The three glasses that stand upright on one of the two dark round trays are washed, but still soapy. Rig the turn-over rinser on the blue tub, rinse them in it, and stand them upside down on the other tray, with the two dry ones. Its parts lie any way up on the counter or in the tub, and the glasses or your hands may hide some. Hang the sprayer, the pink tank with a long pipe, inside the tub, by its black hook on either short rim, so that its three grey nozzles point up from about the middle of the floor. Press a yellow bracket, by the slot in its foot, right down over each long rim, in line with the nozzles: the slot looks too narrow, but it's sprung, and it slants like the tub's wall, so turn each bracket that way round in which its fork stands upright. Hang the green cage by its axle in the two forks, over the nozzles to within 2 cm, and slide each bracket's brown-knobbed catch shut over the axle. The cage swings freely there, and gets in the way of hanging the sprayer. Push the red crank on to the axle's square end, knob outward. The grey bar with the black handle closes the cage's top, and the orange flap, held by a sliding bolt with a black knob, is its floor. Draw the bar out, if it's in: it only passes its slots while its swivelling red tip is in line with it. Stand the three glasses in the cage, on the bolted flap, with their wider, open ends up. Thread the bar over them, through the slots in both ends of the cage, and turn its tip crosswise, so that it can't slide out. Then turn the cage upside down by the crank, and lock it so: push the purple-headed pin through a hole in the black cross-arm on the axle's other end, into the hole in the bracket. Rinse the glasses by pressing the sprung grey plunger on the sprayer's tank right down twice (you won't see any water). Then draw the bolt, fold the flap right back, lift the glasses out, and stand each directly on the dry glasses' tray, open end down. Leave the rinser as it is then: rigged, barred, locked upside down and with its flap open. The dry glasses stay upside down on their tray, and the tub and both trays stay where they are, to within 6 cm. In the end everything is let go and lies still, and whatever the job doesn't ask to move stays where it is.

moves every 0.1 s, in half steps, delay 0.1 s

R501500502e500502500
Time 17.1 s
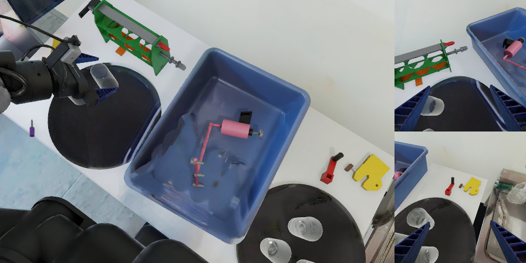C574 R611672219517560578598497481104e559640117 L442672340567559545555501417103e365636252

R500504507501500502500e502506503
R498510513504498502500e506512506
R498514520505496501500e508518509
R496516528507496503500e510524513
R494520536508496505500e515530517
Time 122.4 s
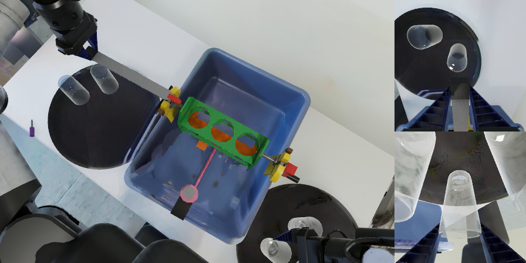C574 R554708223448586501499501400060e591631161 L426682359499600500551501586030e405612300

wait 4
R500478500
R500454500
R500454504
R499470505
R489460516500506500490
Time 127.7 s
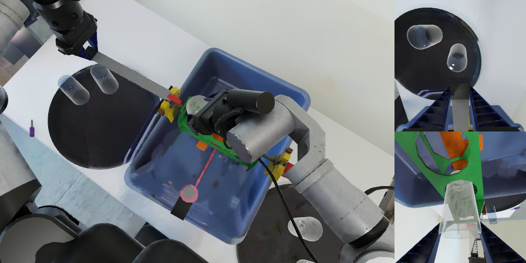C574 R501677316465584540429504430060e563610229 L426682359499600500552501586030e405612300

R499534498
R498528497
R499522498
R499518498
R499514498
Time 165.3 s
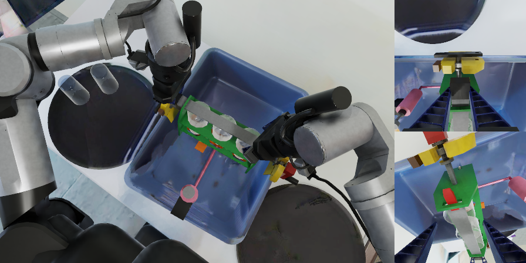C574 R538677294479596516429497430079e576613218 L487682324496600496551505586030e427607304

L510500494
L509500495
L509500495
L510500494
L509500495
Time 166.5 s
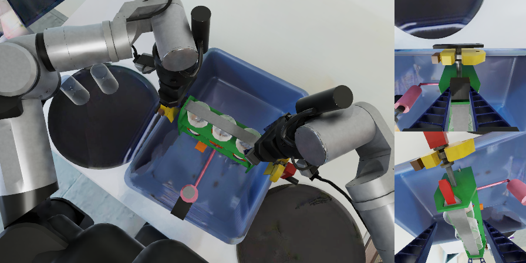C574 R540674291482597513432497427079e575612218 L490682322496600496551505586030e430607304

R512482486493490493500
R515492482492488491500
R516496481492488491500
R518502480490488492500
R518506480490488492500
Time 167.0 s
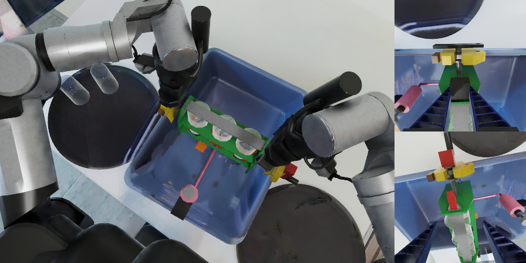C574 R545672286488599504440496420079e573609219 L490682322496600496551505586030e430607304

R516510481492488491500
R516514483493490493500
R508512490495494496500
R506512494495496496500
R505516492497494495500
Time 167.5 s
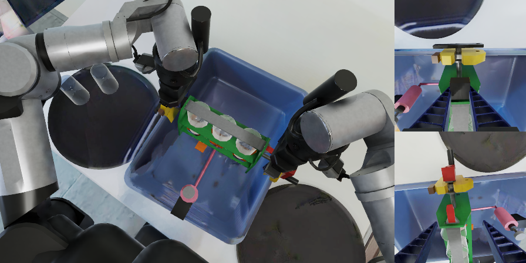C574 R548674283493600498445494417079e573609220 L490682322496600496551505586030e430607304

R504516495e497492499
R504512495499496498500e497490499
R507508496
R502508496497498499500
R502510496496498498500
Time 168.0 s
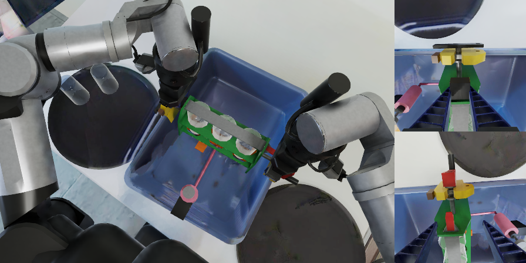C574 R550677281496600496448494415079e572608220 L490682322496600496551505586030e430607304

R500510496
R501508497499498498500
R502504499
hold
hold
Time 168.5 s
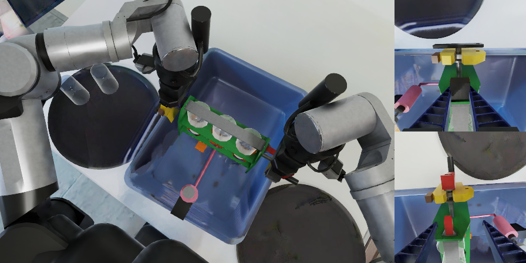C574 R550678280497600494448494415079e572609220 L490682322496600496551505586030e430607304

hold
R498512497
R495522491500496500500
R493518485
R495508484
R495500480
R494498478
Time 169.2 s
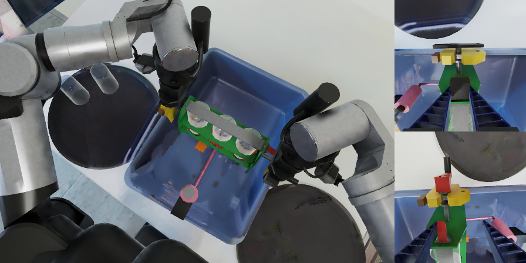C574 R549681278497600494450494414079e574609218 L490682322496600496551505586030e430607304

R487498480
R482498483
R480498486
R481498493
R484498496
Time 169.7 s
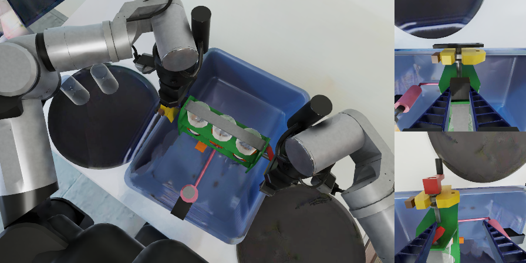C574 R547682273497600494449494414079e576608216 L490682322496600496551505586030e430607304

R486496499
R485496502
R485498502
R482498502
R482498502
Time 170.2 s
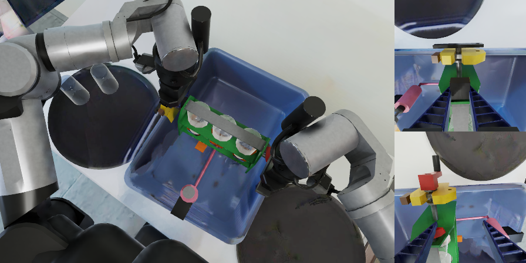C574 R544681273497600494449494414079e575608216 L490682322496600496551505586030e430607304

R487498501
R491498501
R493498500
R494498501
hold
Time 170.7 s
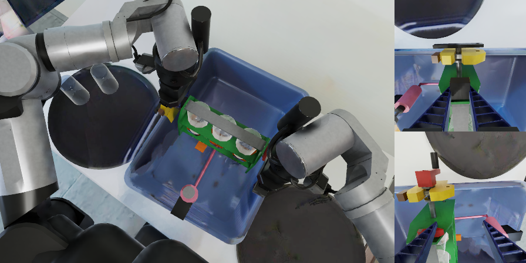C574 R543681273497600494450494414079e575608216 L490682322496600496551505586030e430607304

hold
hold
hold
R503494498 L500500500500500500525
R509488495 L500500500500500500525
R513480494 L501474502498500501520
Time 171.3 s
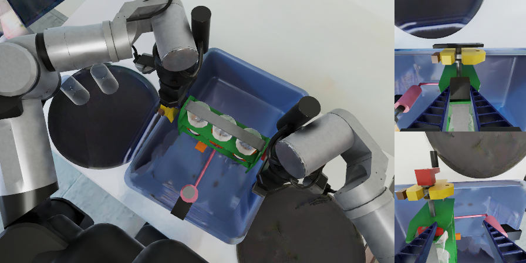C574 R543680273496600495450494414079e575607216 L490682322496600496551505586050e430606304

R515478493 L501446502
R514474496 L505434504
R512474497 L502440503
R511476498 L501450502
R511480498 L501460502
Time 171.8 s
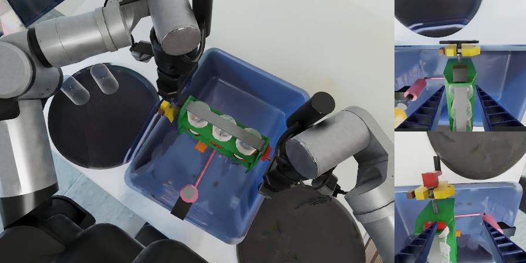C574 R545674272497600494450493414079e575605215 L491668322496600496551506586053e432602303

R508490498 L500478500
R506496499 L500482500500500500491
R505500497 L499480498501500502491
R505500497 L500480500500500500495
R505500497 L500484500
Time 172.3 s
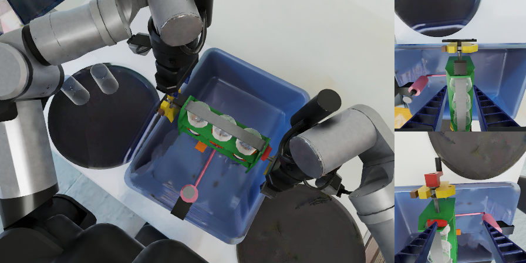C574 R545672272497600495450494414079e575604214 L491663322496600496551506586046e433600302

R503500498 L498488501
L500490500
L499490498
L499490498
L500490500
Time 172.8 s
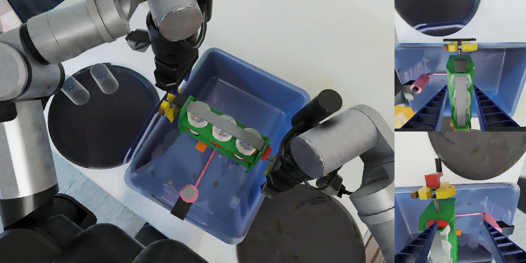C574 R545672272497600495450494414079e575604214 L491659323496600496551506586045e434599301

L500492500
L499496498
hold
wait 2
L496504500500498500500e494502501
L488518503497492499500e483512506
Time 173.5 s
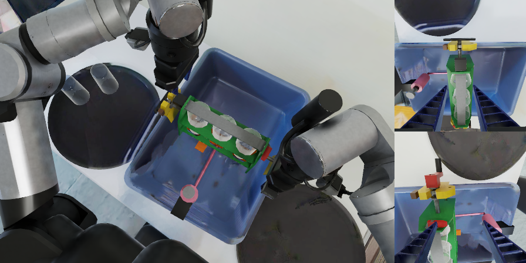C574 R545672272497600494450494414079e575604214 L491658322496600496551506586045e432600302

L475536508493482497500e467524511
L460554511488474496500e451534511
L448564511487468494500e438540510
L438572510486462497500e426544505
L425574508487456498500e420542495
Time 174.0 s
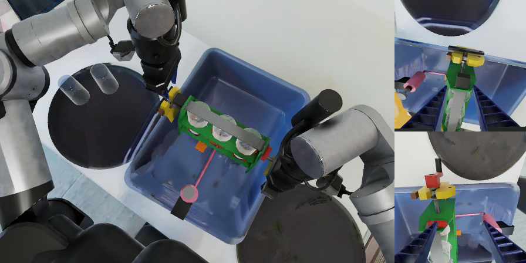C574 R545672272497600494450494414079e575604214 L482670325502599487531511594045e422606303

L414574505490452499500e411536484
L402570501491450501500e407526475
L396562495493450504500e413514464
L393554493496450509500e420502457
L392544488498452513500e431490453
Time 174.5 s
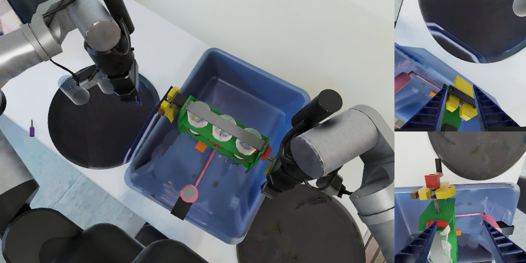C574 R545672272497600494450494414079e575604214 L458687326509598483486518597045e399613297

L395534485499456514500e441478449
L402526482502460515500e455470450
L413518480503466517500e467466454
L423514481503472517500e479466461
L440508483504478514500e488466470
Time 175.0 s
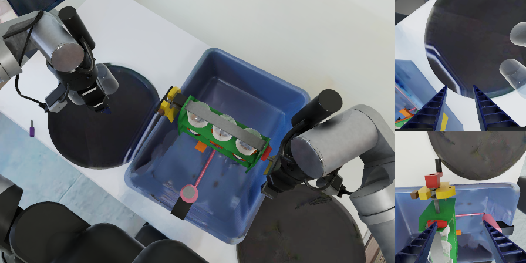C574 R545672272497600494450494414079e575604214 L434694322502599487449512585045e387607285

L457504487502486511500e496472479
L473504491500492507500e500484488
L488502496e500494496
hold
hold
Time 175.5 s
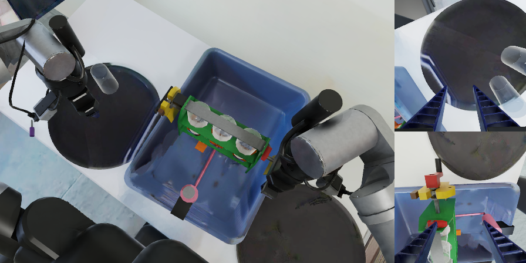C574 R545672272497600494450494414079e575604214 L426694320497599488440507580045e385602281

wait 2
L493508497497496499500e500500500
L481524488489482497500e500502500
L459546483481462495500e499504503
L434562484476444496500e500506504
L407570489478430499500e500508504
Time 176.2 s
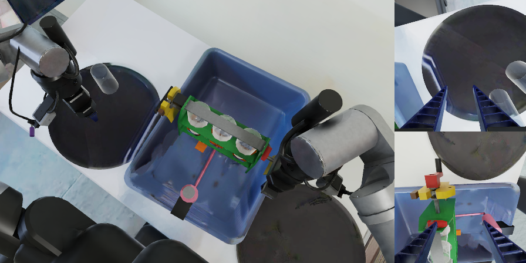C574 R545672272497600494450494414079e575604214 L421701318504598478426517565045e385602281

L379572497484422505500e499510505
L349568503493420511500e498510504
L324558507501422521500e498510504
L313540504505430527500e498510504
L322520501508444528500e497508502
